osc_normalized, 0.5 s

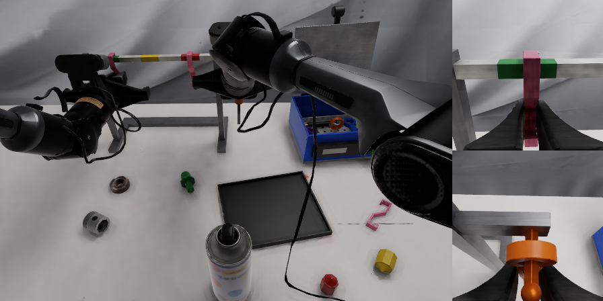R 545 -16 152, 68 -1 -74, -3 -100 -2, 16. L 577 233 178, 100 -3 -8, -3 -100 0, 10. Camera 16 -12 480, 73 4 -68, 1 -100 -5

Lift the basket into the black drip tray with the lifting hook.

[-0.021, 0.011, 0.013, -0.001, 0.000, -0.002, 0.91, 0.000, 0.001, 0.004, 0.010, -0.006, -0.005, 0.48]
